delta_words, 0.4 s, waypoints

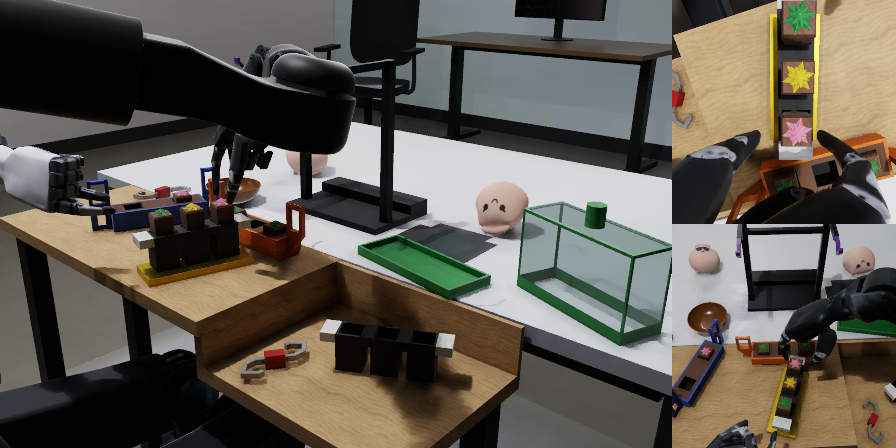R -166 305 963, -20 97 -14, -51 2 86, 44, tips -4 90 170, -5 152 186, -15 93 120, -33 96 122, -55 97 119. L -325 306 922, 85 32 42, 43 4 -90, 44, tips -1 105 160, -1 172 167, 8 104 106, 27 105 107, 46 109 110. Camera 418, 0 34 94, 100 1 0

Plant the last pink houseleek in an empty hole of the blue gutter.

R up 4 away 2 tipaway 1 open 6t500501500i500500500 L left 3 down 6 tipaway 0 open 5t500501500i500500500
